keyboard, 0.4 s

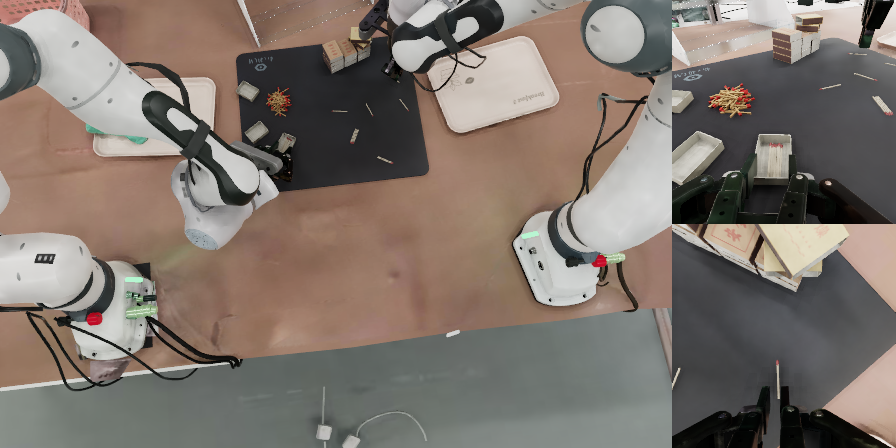R 146 1004 658, -1 100 0, 59 1 81, 15. L -148 1022 456, 37 50 78, 91 0 -43, 32. Camera 1040, -1 97 25, 100 1 0

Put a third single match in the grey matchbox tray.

R> a6 f16 w5 x1 L> x1
